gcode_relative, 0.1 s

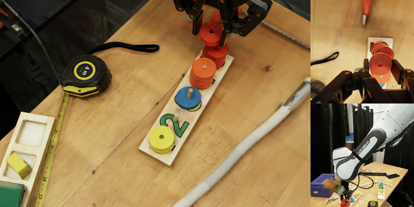R 516 292 89, 0 1 -100, 96 26 1, 36. Camera 708 -32 568, -32 34 -89, 73 69 0

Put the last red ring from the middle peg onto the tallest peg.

G91 G1 X0.0 Y0.0 Z0.0 A-0.3 B-0.1 C0.1 S0.0
